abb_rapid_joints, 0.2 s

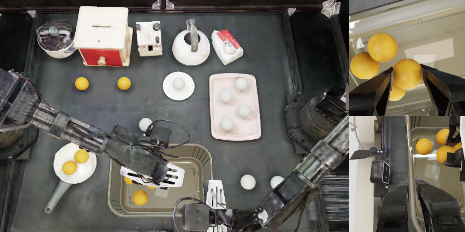R joints 46 13 16 -55 44 80, -261 -43 125, 6 71 -70, 100 -1 8, 7. L joints -21 30 -6 3 69 -101, -165 32 48, 4 3 -100, -21 -98 -4, 33. Camera -294 -12 867, 35 -2 -93, -3 -100 1
T_ROB_R: MoveAbsJ [45.7,13.3,16.1,-55.5,43.7,80.1], vmax, fine, tool0;
T_ROB_R: g_MoveTo 6.9;
T_ROB_L: MoveAbsJ [-20.6,30.3,-5.7,2.8,69.1,-100.5], vmax, fine, tool0;
T_ROB_L: g_MoveTo 33.1;

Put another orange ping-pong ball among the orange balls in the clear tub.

T_ROB_R: MoveAbsJ [45.7,13.4,16.3,-55.4,43.7,80.2], vmax, fine, tool0;
T_ROB_R: g_MoveTo 0.0;
T_ROB_L: MoveAbsJ [-21.4,32.0,-4.6,3.0,66.6,-101.2], vmax, fine, tool0;
T_ROB_L: g_MoveTo 12.4;
